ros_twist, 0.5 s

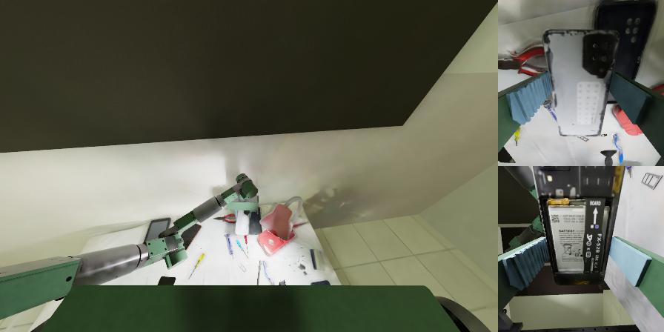R 211 -37 123, 20 98 -2, -1 -2 -100, 73. L 541 33 70, 0 1 -100, -2 -100 -1, 70. Base. Camera 139 1 777, 75 0 -66, 0 -100 0

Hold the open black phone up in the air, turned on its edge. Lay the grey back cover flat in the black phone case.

right_twist: {linear: {x: 0.000, y: 0.000, z: 0.000}, angular: {x: 0.00, y: 0.00, z: 0.00}}
right_gripper: {position: 0.060}
left_twist: {linear: {x: 0.031, y: -0.052, z: -0.038}, angular: {x: -0.01, y: 0.00, z: 0.04}}
left_gripper: {position: 0.065}
cmd_vel: {linear: {x: 0.000, y: 0.000}, angular: {z: 0.002}}
